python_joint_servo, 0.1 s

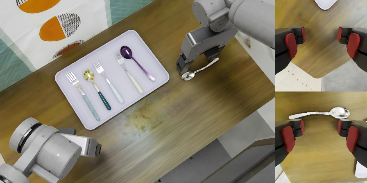R joints 32 115 78 72 -151 -54 5, 404 -276 17, 0 0 -100, 15 99 0, 106. L joints -62 84 -145 108 30 64 -23, 370 270 96, 0 1 -100, -71 -70 0, 106. Camera 222 128 1032, 20 -14 -97, -56 -83 0
right.servo_j([0.563, 2.007, 1.355, 1.254, -2.628, -0.948, 0.082])
right.gripper.move(0.106)
left.servo_j([-1.083, 1.460, -2.531, 1.887, 0.519, 1.109, -0.398])
left.gripper.move(0.106)

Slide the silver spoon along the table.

right.servo_j([0.574, 2.009, 1.360, 1.269, -2.626, -0.946, 0.077])
